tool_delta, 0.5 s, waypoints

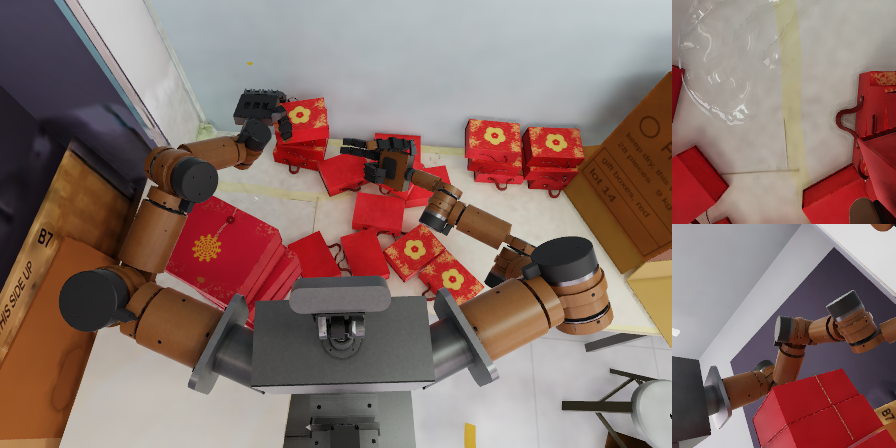R 58 1223 788, -77 -61 -19, 64 -77 -9, 150, tips -94 -47 167, -182 -206 117, -160 -231 112, -37 -90 44, -19 -109 34. L -221 1284 941, 26 96 -14, -49 25 83, 102, tips -85 43 167, -150 176 140, -119 192 143, -37 90 43, -18 109 35. Camera 1569, -2 92 40, 100 2 0

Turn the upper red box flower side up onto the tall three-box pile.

R500500500500500500499t500500500i500500500m500500500r500500500l500500500 L502511499496505504496t500500500i500500500m501499501r500500500l500500500
